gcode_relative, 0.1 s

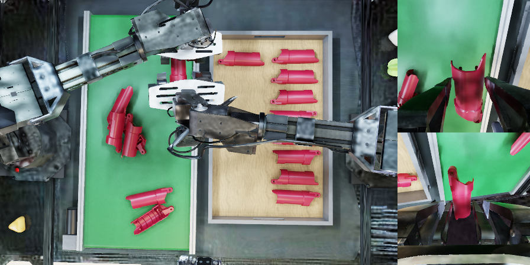R 155 62 173, 49 24 -84, -8 97 23, 58. L 205 69 148, 4 23 -97, 8 -97 -22, 37. Camera 10 -1 885, 3 3 -100, 2 -100 -3

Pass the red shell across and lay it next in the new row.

T1 G91 G1 X0.5 Y0.5 Z-8.3 A0.4 B0.0 C0.4 S59.2
T2 G91 G1 X0.0 Y0.0 Z0.0 A0.0 B0.0 C0.0 S0.0
